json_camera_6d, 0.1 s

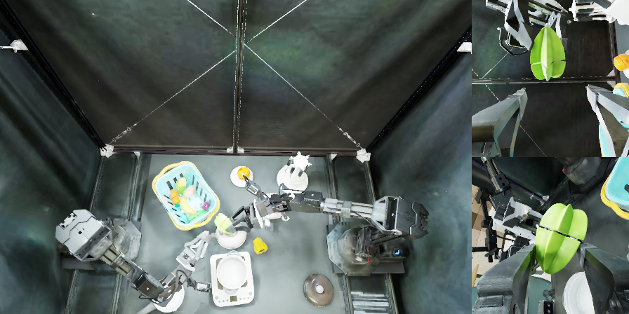R -22 225 987, -93 35 9, 2 -20 98, 44. L -94 256 986, 66 -71 26, 3 37 93, 67. Camera 1247, 2 -45 -89
{"right": {"position": [-0.022, 0.225, 0.987], "rotation": [-0.358, -0.915, -0.183, 0.016, -0.202, 0.979], "gripper": 0.044}, "left": {"position": [-0.094, 0.256, 0.986], "rotation": [0.753, 0.603, -0.264, 0.029, 0.370, 0.929], "gripper": 0.067}}

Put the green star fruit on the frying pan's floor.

{"right": {"position": [-0.022, 0.225, 0.990], "rotation": [-0.357, -0.917, -0.179, 0.023, -0.200, 0.980], "gripper": 0.037}, "left": {"position": [-0.094, 0.253, 0.984], "rotation": [0.757, 0.591, -0.277, 0.043, 0.379, 0.925], "gripper": 0.067}}
